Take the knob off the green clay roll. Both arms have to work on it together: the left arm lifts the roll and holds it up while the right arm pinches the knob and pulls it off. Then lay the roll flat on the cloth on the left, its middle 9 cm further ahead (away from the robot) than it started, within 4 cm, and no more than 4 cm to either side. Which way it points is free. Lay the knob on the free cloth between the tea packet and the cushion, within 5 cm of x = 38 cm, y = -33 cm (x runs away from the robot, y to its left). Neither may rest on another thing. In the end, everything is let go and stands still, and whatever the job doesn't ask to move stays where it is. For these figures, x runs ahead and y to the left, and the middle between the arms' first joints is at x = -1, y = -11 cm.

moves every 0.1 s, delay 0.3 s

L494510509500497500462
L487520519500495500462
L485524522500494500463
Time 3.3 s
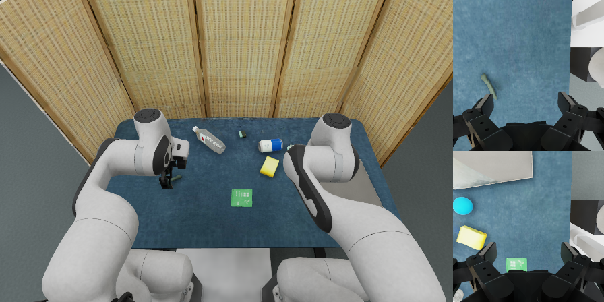C555 R572706356502600501496501400085e566623237 L448707360501600499497499400085e441622242

L481533526498492500477
L480538528498491501491
L480539529498491501500
L479540530498491501500
L478540530497491501500
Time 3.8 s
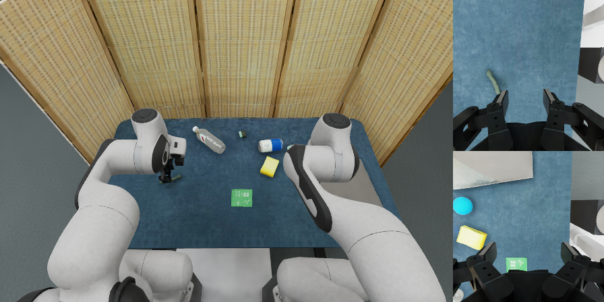C555 R572706356502600501496501400085e566623237 L444712366501600502502502400047e442620248

L478538531497491501500
L478538531498490502500
L478540532498490502500
L479540530498490502500
L480542529498491502500
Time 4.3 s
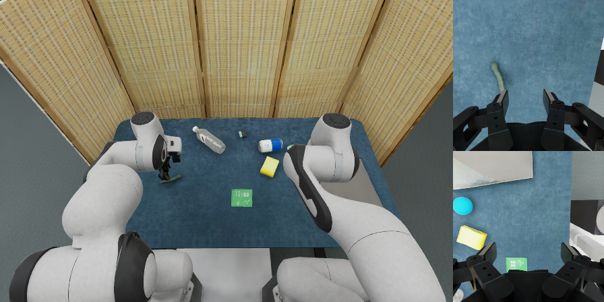C555 R572706356502600501496501400085e566623237 L437725375502600501512501401047e442615265

L480543529498491502500
L481543527498491502500
L482546525498491502500
L484547523498491502500
L486545521498491502500
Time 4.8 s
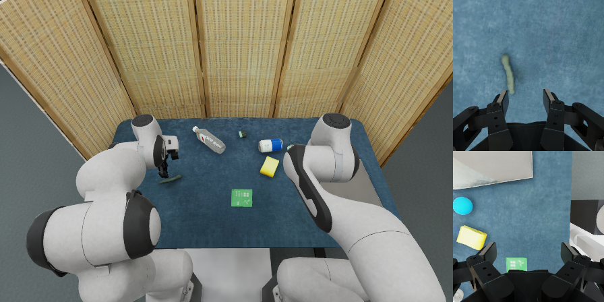C555 R572706356502600501496501400085e566623237 L432737384502600502522501402047e441614281

L489535517498493501500
L491531513499495501500
L493526510499496501500
L495523508500497501500
L496521506
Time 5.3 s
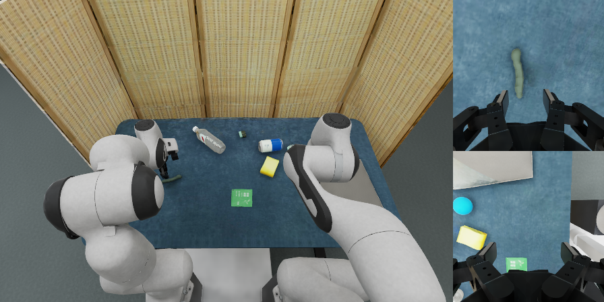C555 R572706356502600501496501400085e566623237 L427753391501600500532500405047e440617300

L496519505
L496517505
L496516505
L497515505499497500500
L497515505499497500500
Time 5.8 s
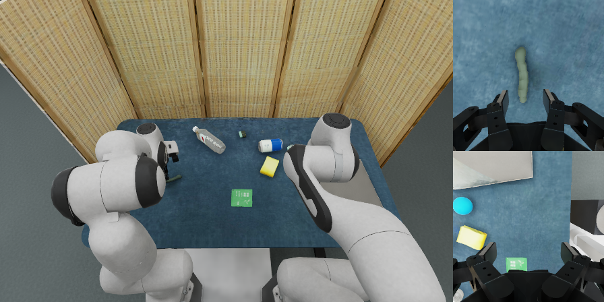C555 R572706356502600501496501400085e566623237 L426759393500600501533501406047e439619307

L497514504
L498511504
L498509504
L498506503
L499505503
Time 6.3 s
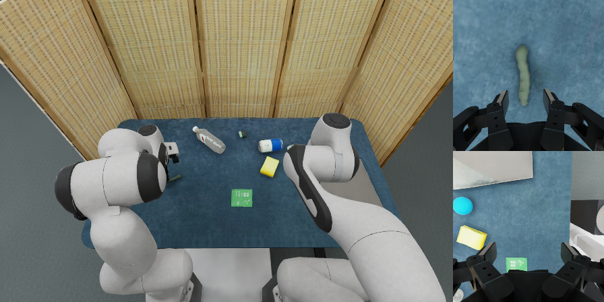C555 R572706356502600501496501400085e566623237 L425763394500600500534500406047e439621310

L499505503
L499505503
L499505503
L499505502
L499505502
L499505502
L499505502
L499504502
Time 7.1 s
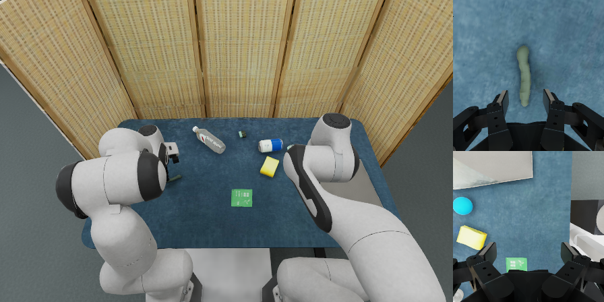C555 R572706356502600501496501400085e566623237 L425764394500600500534500406047e438621311

L499504502
L500503502
L500502501
L500502501
L500502501
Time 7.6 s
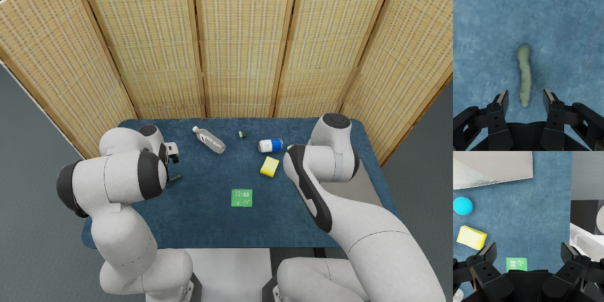C555 R572706356502600501496501400085e566623237 L425764394500600500535500406047e438621312

L500502501
L500502501
L500502501
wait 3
L498509499
L494517497
L495527496
L496533496
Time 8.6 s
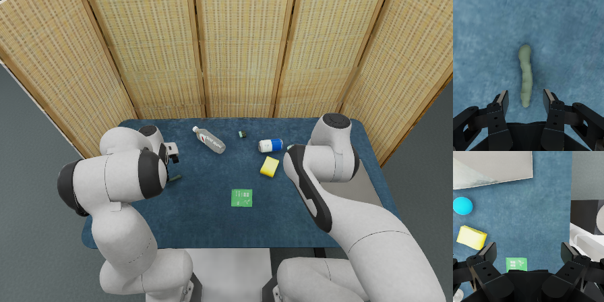C555 R572706356502600501496501400085e566623237 L425765394500600500536500407047e438622313

L498531496
L499526497
L500515499
L500505501501503499500
L500499502501503499460
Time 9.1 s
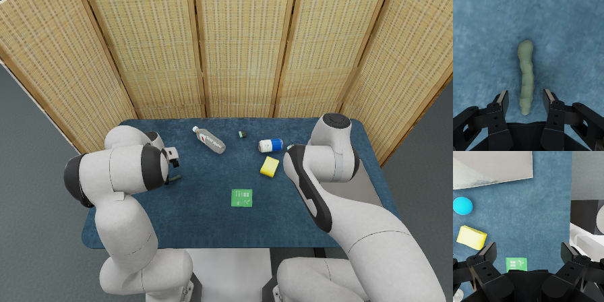C555 R572706356502600501496501400085e566623237 L423774394499600500537500407047e437625319

L500496501501503499460
L501496500500504499460
L501497500500504499469
L501498499500504499481
L501498499500504499482
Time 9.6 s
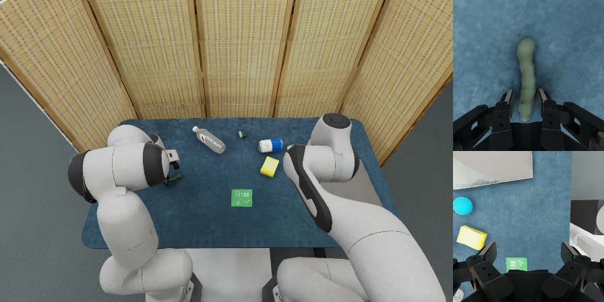C555 R572706356502600501496501400085e566623237 L423778394499600500538500408031e437627322

L501498499500503499482
L501498499500503499490
L501498499500503499490
L501498499500503499490
L501498499500503499490
R487504507500500503462 L501493499500503500490
R474509513500500506462 L502488499
R465512518500499508463 L502484499
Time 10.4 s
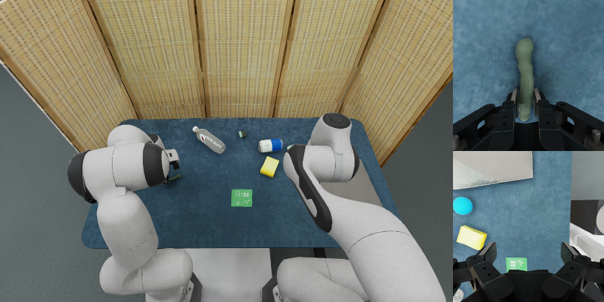C555 R572706356502600501496501400085e566623237 L423777394499600500537500407019e437627322

R458516522499499510479 L504478499500503500490
R455518524498500510494 L506472497500503500490
R454518526498500511500 L508467496499504500490
R464514522498501508500 L507470495499503500490
R464514522498501508500 L510470495499505500490
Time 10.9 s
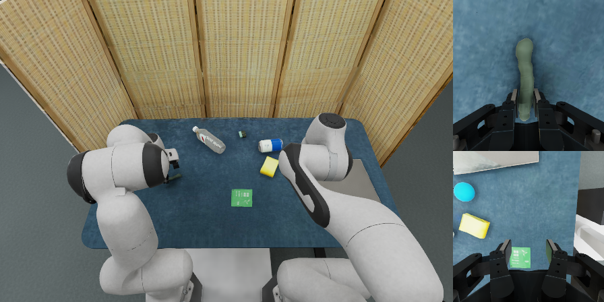C555 R565708359496600503497503400047e567622239 L423777395500600500536500407019e437627322

R461514522498501509500 L513470495500506501490
R456515524498500511500 L516469495500508501490
R464513520498500508500 L514473494500507501490
R463515521498500508500 L517474493499507501490
R462515522498499509500 L519475493499507502490
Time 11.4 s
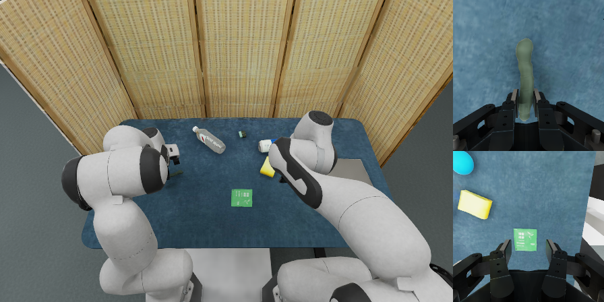C555 R552713367485599502498502400047e569618250 L425769396501600500533500406019e438624316

R457517524499499511500 L523475493499508502490
R465514520499499509500 L519478493499507502490
R465516521499498509500 L519479494499508502490
R463516522499498509500 L519481494499508503490
R458517524499498510500 L522481495500509503490
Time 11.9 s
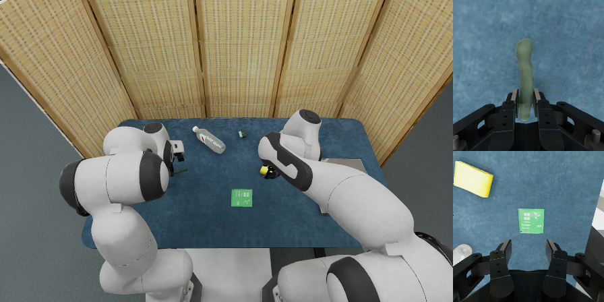C555 R537718374473596502497501400047e569615262 L433762397502600500526500403019e440621311

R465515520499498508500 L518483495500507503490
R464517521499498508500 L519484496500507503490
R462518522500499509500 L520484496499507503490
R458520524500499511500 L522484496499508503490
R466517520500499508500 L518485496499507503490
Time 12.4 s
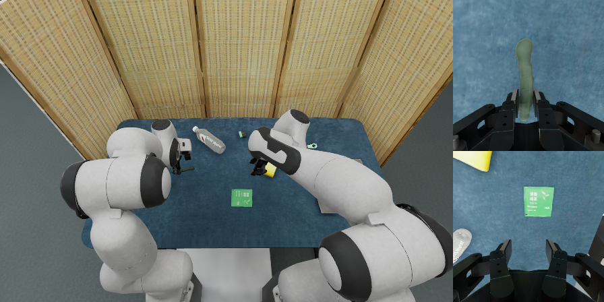C555 R525722380464593501498500400047e567614272 L440759397502600501519500402019e442620309

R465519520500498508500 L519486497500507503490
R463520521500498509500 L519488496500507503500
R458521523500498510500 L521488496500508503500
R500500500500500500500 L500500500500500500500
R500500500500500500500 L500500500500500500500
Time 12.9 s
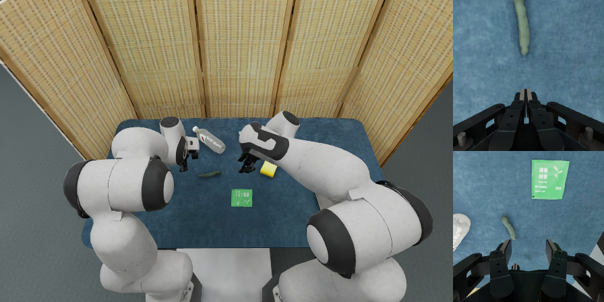C555 R512728386453588500498500400047e564615284 L450756399503600501511500401001e444620308

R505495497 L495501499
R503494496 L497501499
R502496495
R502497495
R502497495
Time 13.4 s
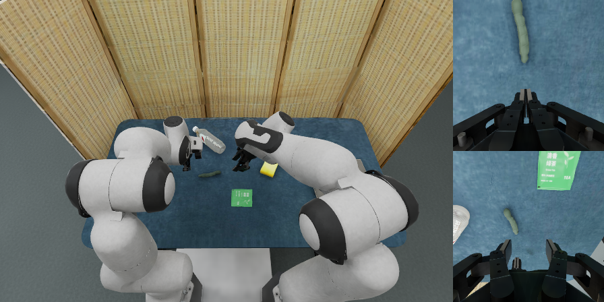C555 R507730389450586500499500400047e562616290 L453756399503600501509501400001e444620308

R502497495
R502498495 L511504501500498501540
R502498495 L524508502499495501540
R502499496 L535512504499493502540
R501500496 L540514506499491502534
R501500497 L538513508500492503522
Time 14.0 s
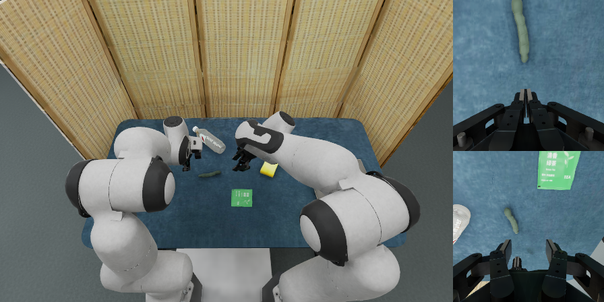C555 R507729389449586500499500400047e562616289 L453756399503600501509500400007e445620308

R500501497 L526510508500494503511
R500500498 L518510507500495503500
R500500498 L512509507501496503500
R500500498 L509509506501496504500
R500500498 L509508505501497504500
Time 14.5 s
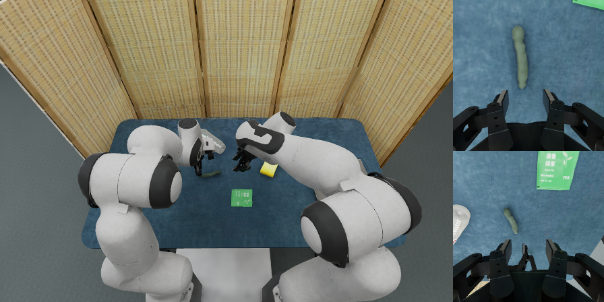C555 R508729389449586501499500400047e562616289 L465760399503600499516499401047e448621312

R500500498 L510507505501497503500
R500500498 L510506505501497503500
L509506505501497503500
L509506505501497503500
L507505504501498503500
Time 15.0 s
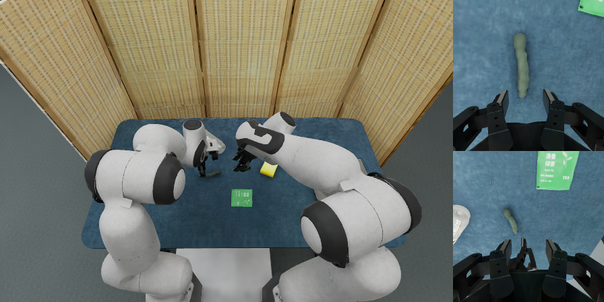C555 R508729388449586501499500400047e562616289 L469763400502600499519499402047e449623315

L505503504501498503500
L503501504501498503500
L502500504501499503500
L502499504501499503500
L502500503501499503500
